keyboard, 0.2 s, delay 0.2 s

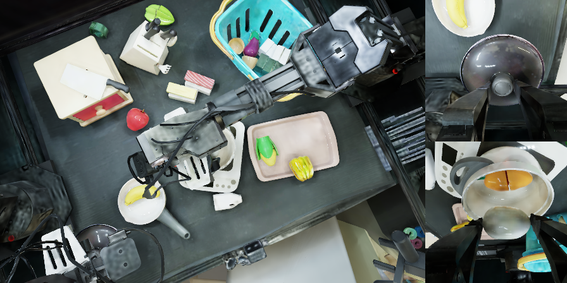R 0 592 63, 35 93 10, -34 2 94, 55. L -222 547 -158, 0 100 0, 41 0 -91, 26. Camera 714, 1 99 12, 100 -1 0

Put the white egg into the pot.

R> d4 f10 w1 x40 L> x26
